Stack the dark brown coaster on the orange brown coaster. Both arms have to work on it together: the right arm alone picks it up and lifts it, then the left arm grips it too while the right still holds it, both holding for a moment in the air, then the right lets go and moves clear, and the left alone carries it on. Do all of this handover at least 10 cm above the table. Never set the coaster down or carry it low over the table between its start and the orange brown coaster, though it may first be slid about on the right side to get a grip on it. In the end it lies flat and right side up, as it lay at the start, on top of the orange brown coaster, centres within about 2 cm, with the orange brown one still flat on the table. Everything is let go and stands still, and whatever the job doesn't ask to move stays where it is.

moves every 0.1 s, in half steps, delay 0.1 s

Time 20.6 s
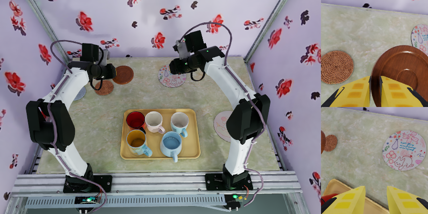C560 R514660397457578546588524542028 L437671403523576561597476493011

R507524486489496496500 L442556507482510502490
R506518489492498497500 L435556511481510500490
R503512497 L447552505481508500490
R502508501 L443548505481508500490
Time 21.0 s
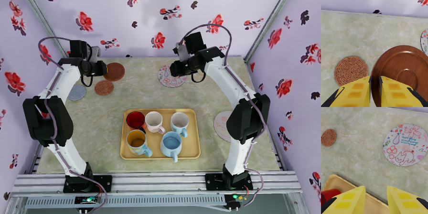C560 R515662395457580542587524542028 L426672408522576562597478492011

R499504502 L443550505482510498490
R499504502 L435552511482510498490
R501504503 L448556503482508498490
R499504502 L451576500480508497490
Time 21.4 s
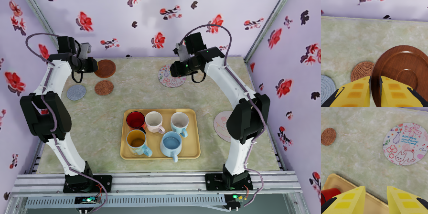C560 R515662395457580542587524543028 L414671412521575562598480492011

L460594498480510495490
L461600503481510493490
L475618498483508494490
L486624497487506495490
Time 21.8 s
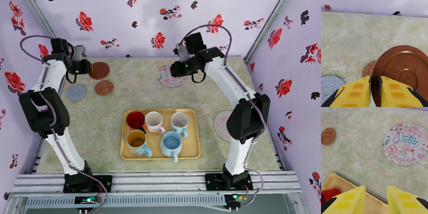C560 R515662395458580542587524542028 L406678413521578559598480492011

L501616496489508494490
L508626494489508494490
L511628493489508494490
L510624491489506494490
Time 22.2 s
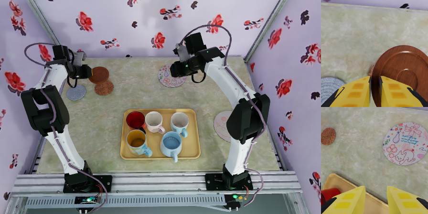C560 R515663395458580542587524542028 L404688414521578559598480492011

L510606491489506494490
L510594491489506494490
L510588489489506494490
L512588485487504493490
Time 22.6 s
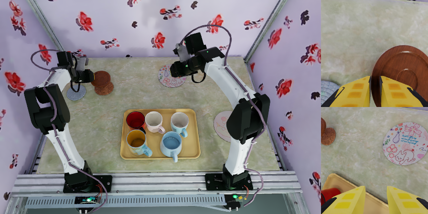C560 R515663395458580542587524542028 L404695415521577560598480491011

L511588481486504493490
L512588479486504493490
L512586479486504493490
L513586477486504493490
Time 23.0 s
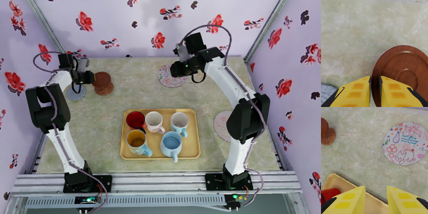C560 R515663395458580542587524542028 L403698415521577560598481491011

L513588477484504492490
L513584477484504492490
L513578477484504492490
L513574475484504492490
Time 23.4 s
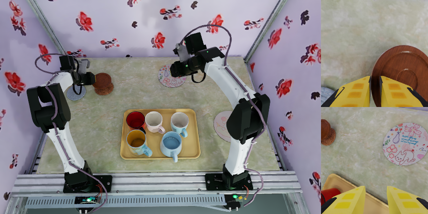C560 R515663395457580542587524542028 L403701416521577561598481491011

L513570475484504492490
L514570473484504492490
L511564474483504494490
L509540482489504496490
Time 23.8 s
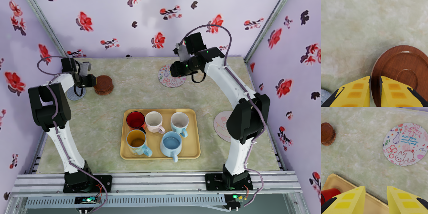C560 R515662395457580542587524543028 L404707414523578558597479491011

L505512493
L503510492
L501510492
L500510494
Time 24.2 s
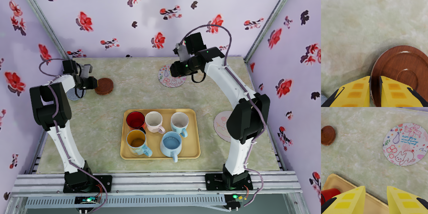C560 R515662395457580542587524543028 L405709413525579556597477490011

L500508494
L500508494
L500508494
L500508494
L500508494
L500508494496500501514
L500508494496500501514
L499506496496498501512
L499504496
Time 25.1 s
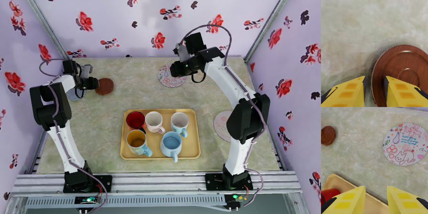C560 R515662395457580542587524543028 L405709413525579556597477489024

hold
L499502497
L497480497
L496456499
L477424498499494504500
L461394503503492510500
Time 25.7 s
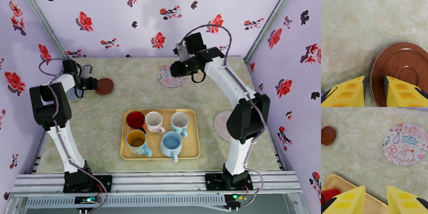C560 R515662395457580542587524543028 L405709411525581552597476490024

L432366512508488518500
L407346516515486524500
L425364514518488521500
L440378508519492519500
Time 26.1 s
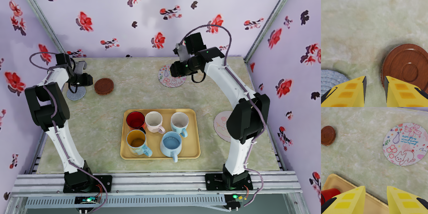C560 R515663395457580542587524543028 L397701411519585549598480497024

L456388505517494519500
L466390513519496518500
L474394520522498514500
L479406518523498513500
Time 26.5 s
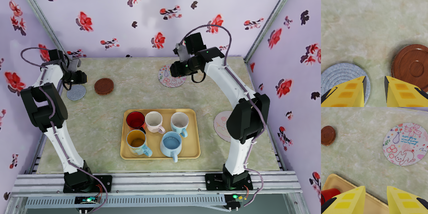C560 R515663395457580542587524542028 L392697410514587547599484499024

L481410517524498511500
L482410519524498511500
L484410522526498511500
L484414520524498509500
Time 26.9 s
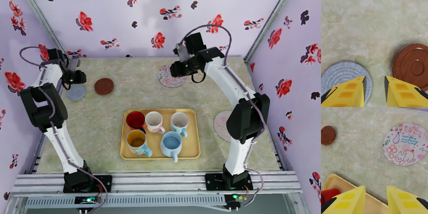C560 R515663395457580542587524542028 L392695409513587547599485500024

L489426519523500508500
L491448518517500506500
L496478516509500503500
L499500510
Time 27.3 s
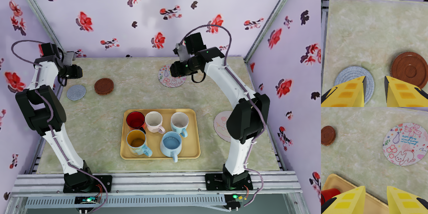C560 R515663395457580542587524542028 L390684411510583555599489499024

L501510504
L501512503
L501512503
L502512501
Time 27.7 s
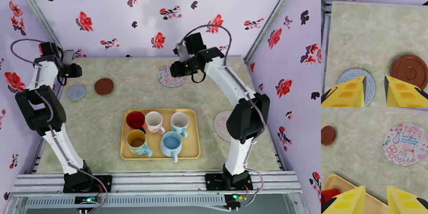C560 R515663395457580542587524542028 L390684412509582556599490499024

L502512501
L503512499
L503512499
L503512499
L503512499
L501512498
L500512500
L500510500
L501510498
L501510498
L501506498
